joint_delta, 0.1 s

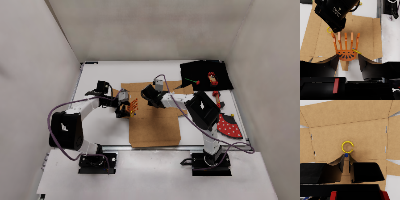R joints 47 114 74 -16 28 44, 359 1 51, 69 5 -73, -4 -99 -11, 11. L joints -7 83 49 -32 58 62, 267 139 125, 11 -87 -48, -99 -12 -1, 70. Camera -209 2 946, 54 2 -84, 1 -100 -2

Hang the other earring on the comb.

R506409478521464475489 L500500500500500500458
